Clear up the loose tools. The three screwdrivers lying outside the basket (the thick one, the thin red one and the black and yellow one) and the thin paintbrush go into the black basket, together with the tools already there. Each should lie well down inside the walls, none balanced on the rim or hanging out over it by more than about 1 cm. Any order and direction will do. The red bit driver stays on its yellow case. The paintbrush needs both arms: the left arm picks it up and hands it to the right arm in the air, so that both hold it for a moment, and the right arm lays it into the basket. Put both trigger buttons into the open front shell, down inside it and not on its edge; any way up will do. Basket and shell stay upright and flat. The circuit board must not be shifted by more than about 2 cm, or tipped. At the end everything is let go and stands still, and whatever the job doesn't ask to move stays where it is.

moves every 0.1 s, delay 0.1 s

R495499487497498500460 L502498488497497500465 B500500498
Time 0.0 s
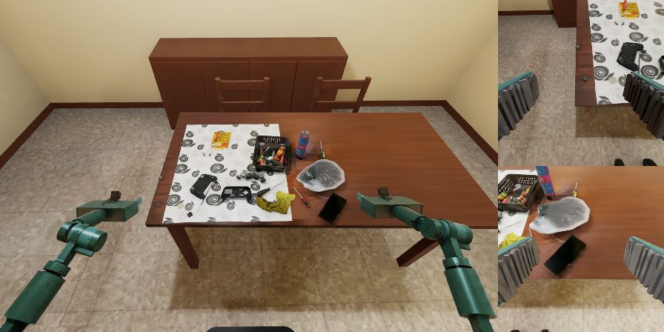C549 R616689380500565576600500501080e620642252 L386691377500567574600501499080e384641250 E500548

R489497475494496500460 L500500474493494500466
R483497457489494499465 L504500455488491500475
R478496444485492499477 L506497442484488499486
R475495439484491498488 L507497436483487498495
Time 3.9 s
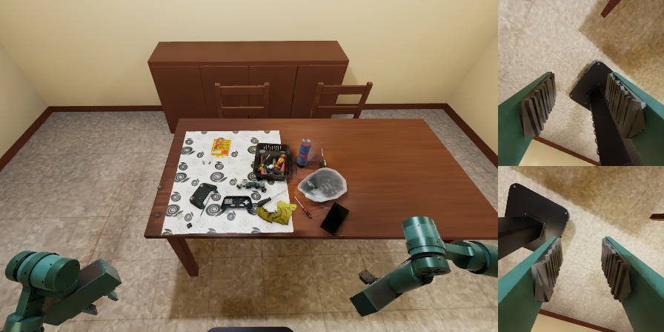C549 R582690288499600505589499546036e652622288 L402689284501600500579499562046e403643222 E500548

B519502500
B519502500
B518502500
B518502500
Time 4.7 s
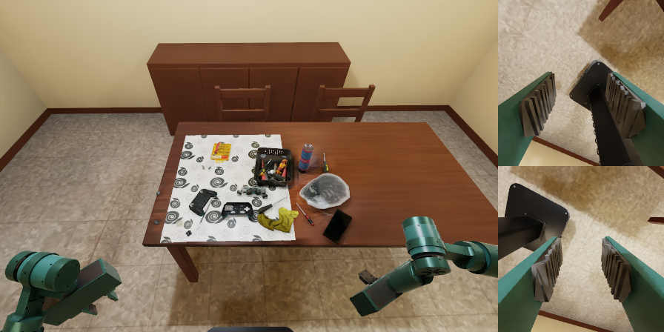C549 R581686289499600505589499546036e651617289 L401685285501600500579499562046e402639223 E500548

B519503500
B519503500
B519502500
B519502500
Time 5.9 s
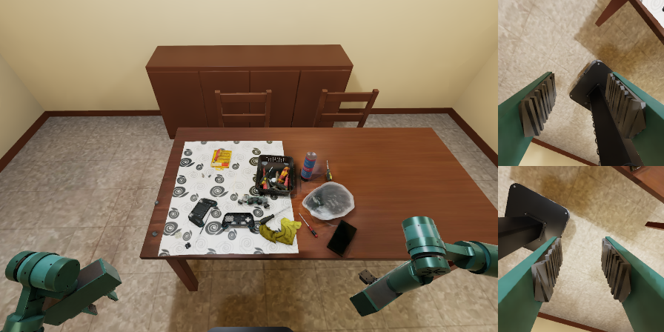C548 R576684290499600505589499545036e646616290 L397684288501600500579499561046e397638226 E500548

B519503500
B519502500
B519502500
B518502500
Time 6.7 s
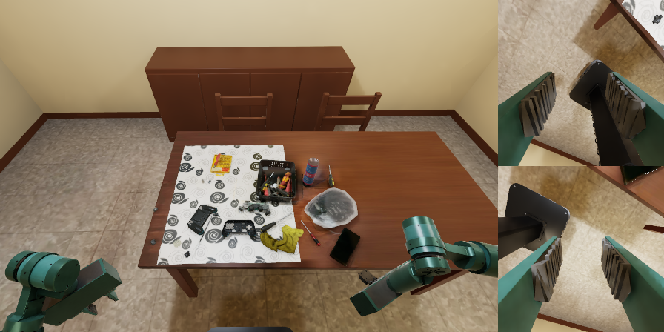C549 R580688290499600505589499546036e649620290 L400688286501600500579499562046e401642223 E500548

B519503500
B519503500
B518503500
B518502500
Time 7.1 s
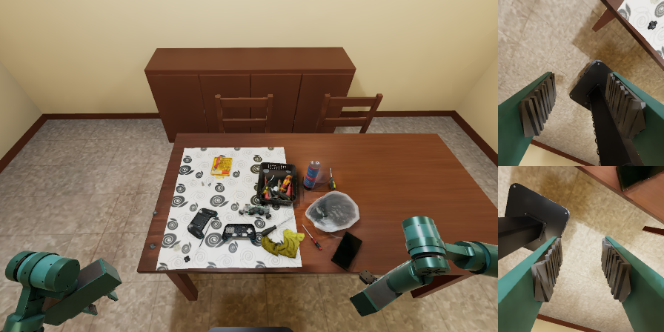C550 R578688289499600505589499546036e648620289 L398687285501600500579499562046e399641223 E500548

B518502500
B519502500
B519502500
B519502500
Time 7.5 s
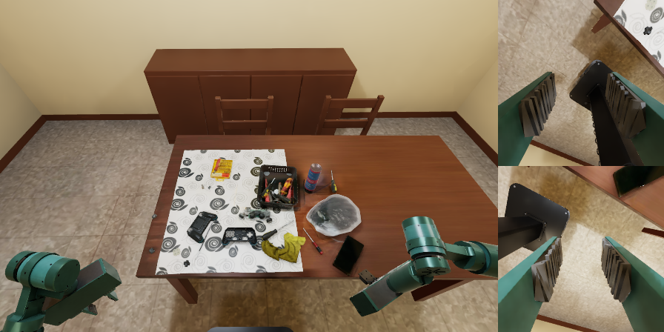C549 R577689290499600505589499546036e647621290 L397689286501600500578499562046e398643223 E500548

B519502500
B519502500
B519502500
B519503500
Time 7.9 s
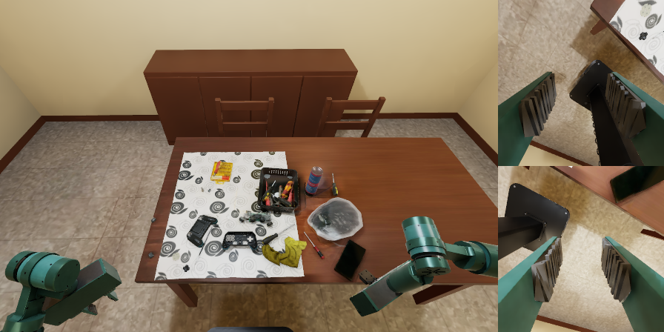C550 R582689284499600505589499545036e652620284 L402688281501600500579499561046e403642219 E500548

B518503500
B518503500
B518502500
B519502500
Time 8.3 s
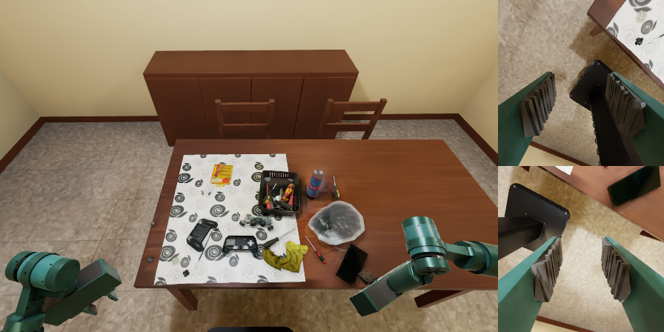C548 R585687292499600505589499546036e655619292 L405686288501600500578499562046e406640225 E500548

B519502500
B519502500
B519502500
B519502500
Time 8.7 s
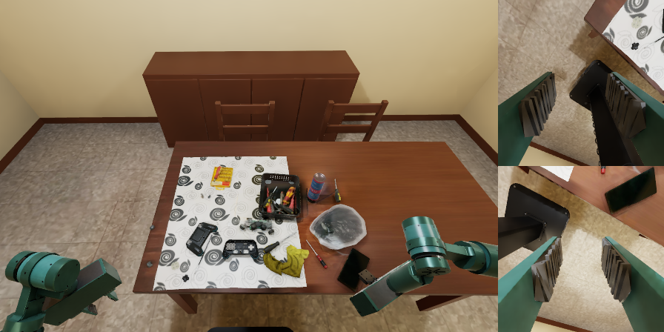C549 R580690284499600505589499545036e650622284 L400690282501600500579499561046e400644220 E500548

B518502500
B518503500
B518503500
B519503500
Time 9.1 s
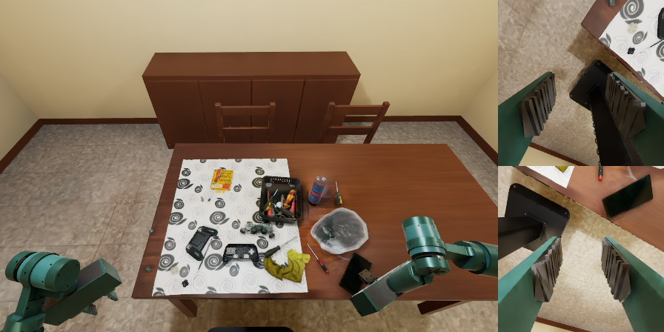C549 R580687288499600505589499545036e649619288 L400687285501600500579499561046e400641223 E500548

B519502500
B519502500
B519502500
B519502500
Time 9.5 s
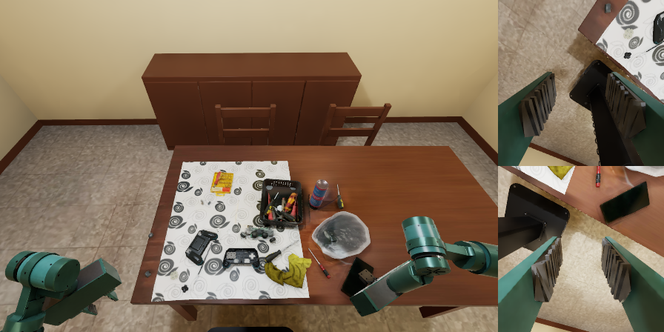C549 R579686290499600505589499545036e649618290 L399686287501600500579499561046e400640225 E500548

B519502500
B519502500
B518502500
B518502500
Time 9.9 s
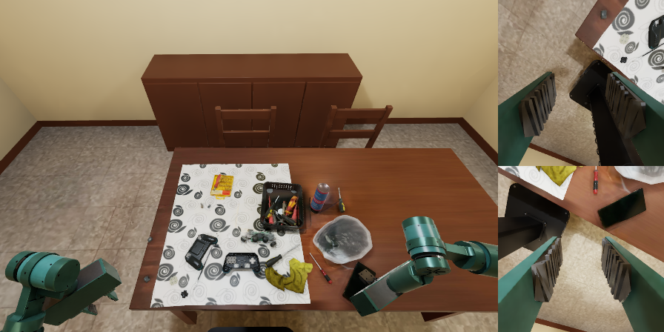C549 R585686289499600505589499546036e654617289 L405685286501600500579499561046e405639224 E500548

B518503500
B518503500
B519503500
B519502500
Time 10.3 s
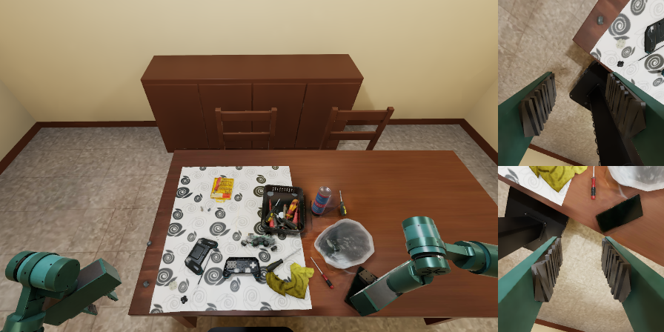C549 R579686293499600505589499545036e649618293 L400686290501600500579499561046e400640228 E500548

B519502500
B519502500
B519502500
B519502500
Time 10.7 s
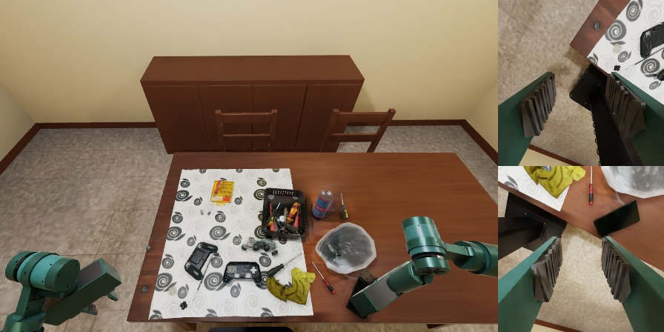C549 R583685292499600505589499545036e652617291 L403685289501600500579499561046e403639227 E500548

B519502500
B518502500
B518503500
B518503500
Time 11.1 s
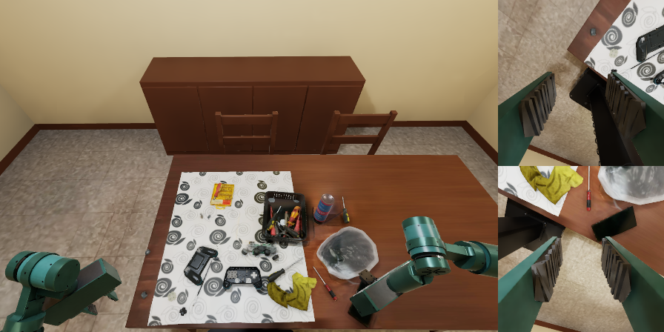C548 R580686290499600505589499545036e650618289 L400686287501600500579499561046e400640225 E500548

B519503500
B519502500
B519502500
B519502500
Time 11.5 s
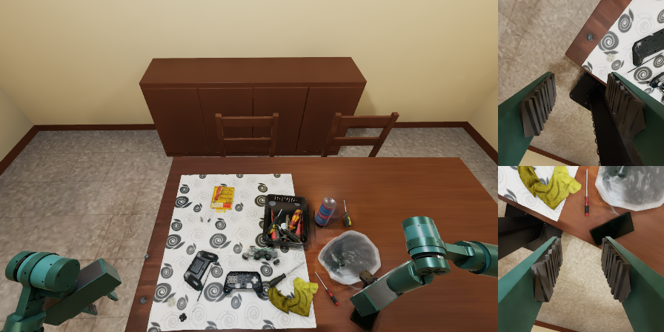C549 R579687291499600505589499546036e649618290 L400686287501600500579499562046e400640225 E500548

B518502500
B518502500
B518502500
B519502500
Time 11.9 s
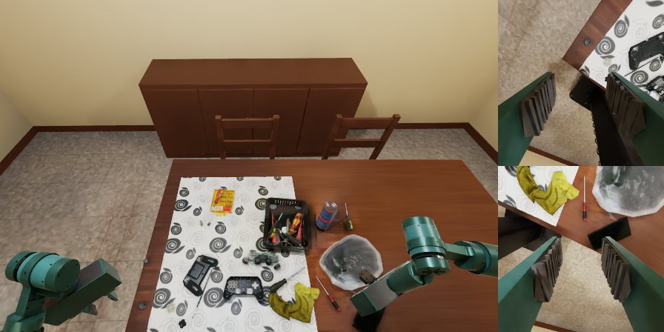C548 R575687289499600505589499545036e645619288 L396687287501600500579499561046e396641225 E500548

B519502500
B519503500
B519503500
B514502500
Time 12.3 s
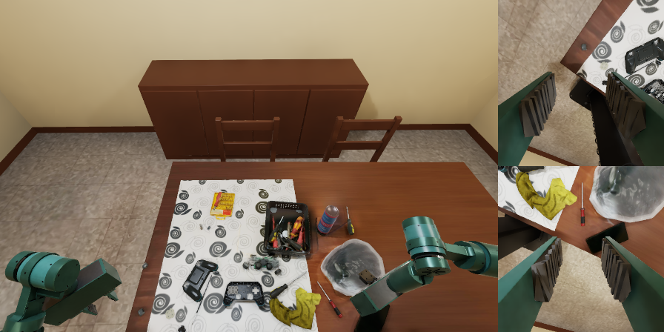C548 R576685292499600505589499545036e646617291 L397685289501600500579499561046e397639227 E500548

B509501500
hold
hold
hold
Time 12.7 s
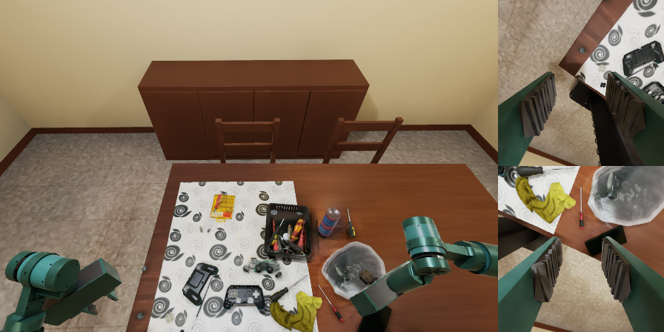C549 R580686289499600505589499545036e650618288 L400686287501600500579499561046e400640224 E500550

hold
E500588
E500588
E500546
E500508
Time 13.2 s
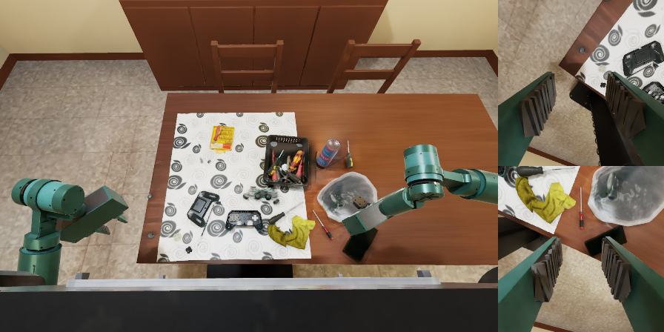C564 R580679291499600505589499546036e650611291 L401679286501600500578499562046e402633224 E500565

hold
hold
R500506500e501506500 L500506500e500506499
R500513501e501513500 L500513500e500513499
R500518500e501518500 L500518500e500518499
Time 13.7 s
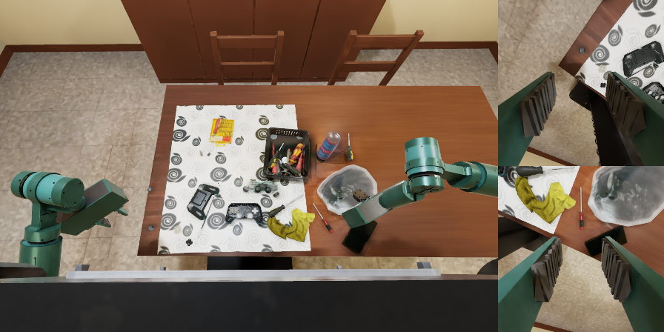C567 R581680287499600505589499546036e651612287 L401680283501600500578499562046e402634220 E500566

R500518500e501518500 L500518500e500519499
R500518500e501518500 L500518500e500519499
R500518500e501518500 L500518500e500519499
R500518500e501518500 L500518500e500519499
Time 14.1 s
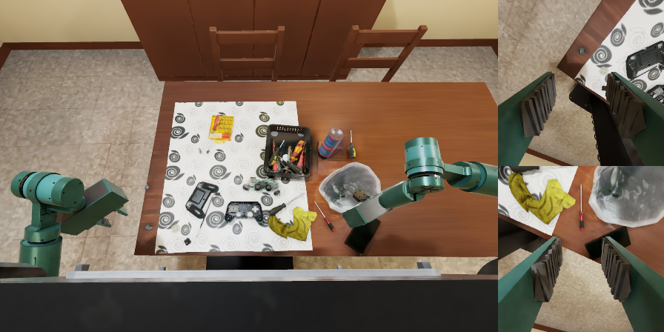C567 R581682292499600505589499546036e650614292 L401682288501600500579499562046e402636225 E500566

R500518500e501518500 L500518500e500519499
R500518500e501518500 L500519500e500519499
R500518500e501518500 L500519500e500518499
R500518500e501518499 L500518500e500518499
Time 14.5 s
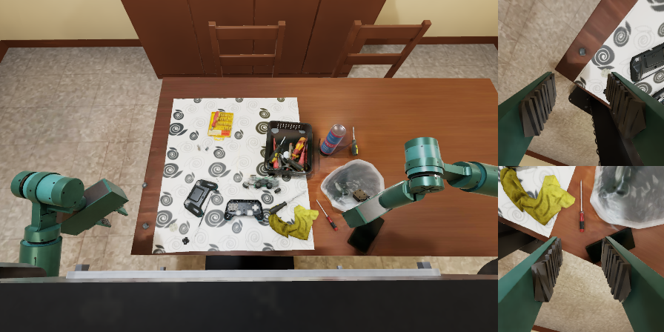C566 R581683290499600505590499544036e651614289 L401682290501600500580499560046e401636227 E500566

R500518500e501518499 L500518500e500519500
R500518500e501518500 L500518500e500519500
R500519500e501518500 L500518500e500519499
R500519500e501518500 L500518500e500518499
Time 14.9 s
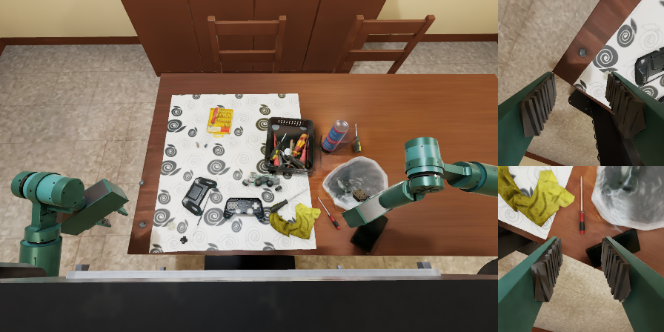C566 R578681287499600505589499545036e648613286 L398681286501600500579499561046e398635223 E500566

R500518500e501518500 L500518500e500518499
R500518500e501518500 L500518500e500519500
R500518500e501518500 L500518500e500519500
R500518500e501518500 L501518500e500519499
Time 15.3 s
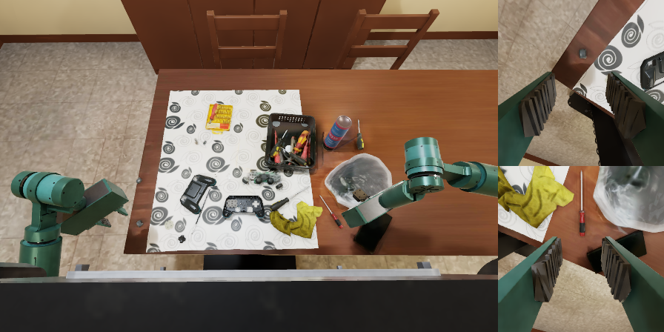C567 R583680290499600505589499545036e653612289 L404680287501600500579499561046e404634225 E500566

R500518500e501518500 L500518500e500518499
R500518500e501518500 L500519500e500518499
R500518500e501518500 L500519500e500519499
R500518500e501518500 L500518500e500519500
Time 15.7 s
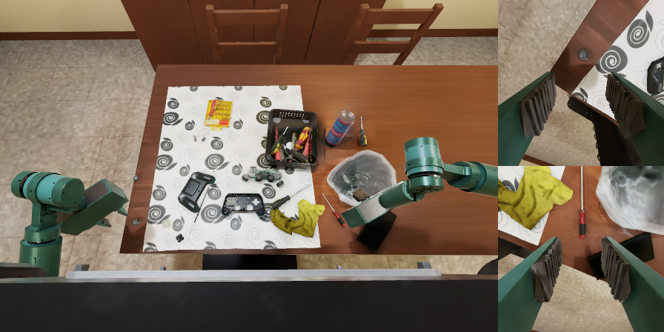C567 R581683289499600505589499546036e651614289 L401682285501600500579499562046e402636222 E500566

R500518500e501518499 L500518500e500519500
R500518500e501518499 L500518500e500518499
R500518499e501518500 L500518500e500518500
R500512500e501512500 L500512500e500513500
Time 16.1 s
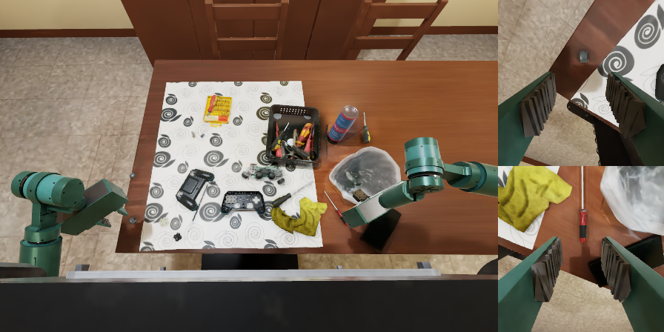C566 R578685288499600505589499545036e648616288 L399685286501600500579499561046e399638223 E500566

R500506500e501506500 L500506500e500507500
R500503500e501503500 L500503500e500504500
R500503500e501504500 L500503500e500505500
R500503500e501505501 L500503500e500506501
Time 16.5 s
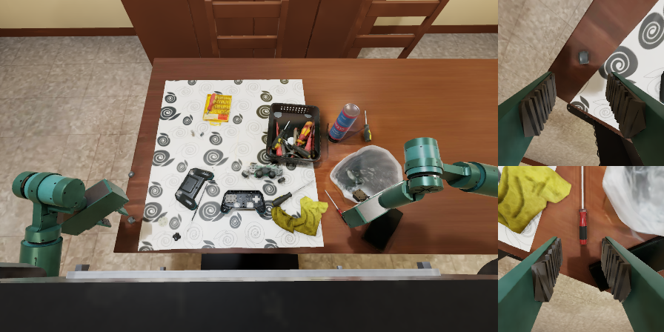C566 R578683287499600505589499545036e647614287 L398682284501600500579499561046e398636221 E500566

R500504500e501504501 L500504500e500505500
R500503500e501503500 L500503500e500504500
R500503500e501504501 L500503500e500506500
R500503500e501505501 L500503500e500507501
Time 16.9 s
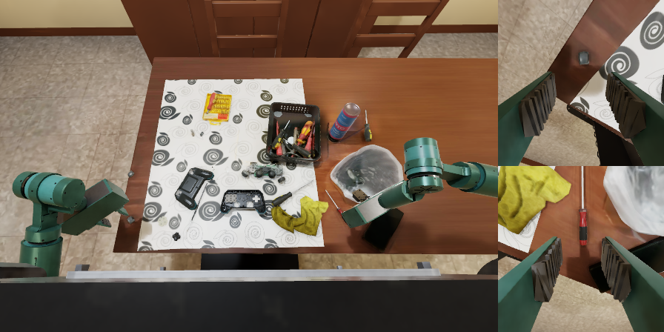C566 R581681289499600505589499546036e651613289 L401681286501600500579499562046e402634223 E500566

R500504500e501504500 L500504500e501505500
R500503500e501503500 L500503500e501504500
R500503500e501504501 L500503500e500505500
R500503500e501505501 L500503500e500506501
